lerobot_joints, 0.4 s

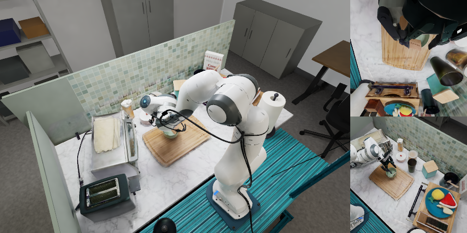R joints -2 7 16 -133 -43 129 121, 515 3 125, 10 -52 -85, 97 25 -3, 72. Camera -148 445 1100, 54 -37 -76, -57 -82 0
{"j1.pos": -1.9, "j2.pos": 7.3, "j3.pos": 15.9, "j4.pos": -133.2, "j5.pos": -43.5, "j6.pos": 129.0, "j7.pos": 121.3, "grip.pos": 80}

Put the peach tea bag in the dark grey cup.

{"j1.pos": -7.1, "j2.pos": -3.0, "j3.pos": 11.9, "j4.pos": -144.3, "j5.pos": -31.4, "j6.pos": 145.8, "j7.pos": 87.4, "grip.pos": 80}
